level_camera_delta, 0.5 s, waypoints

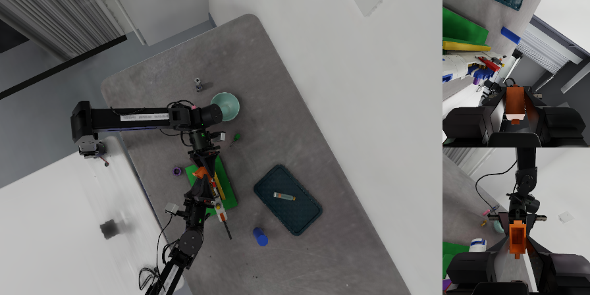R -59 710 -20, 15 10 98, 56 -83 0, 30. L -41 722 -7, 26 18 -95, 56 -83 0, 30. Camera 936, 0 99 11, 100 0 0

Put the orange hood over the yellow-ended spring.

R501500498500500500512 L501500501501499500470
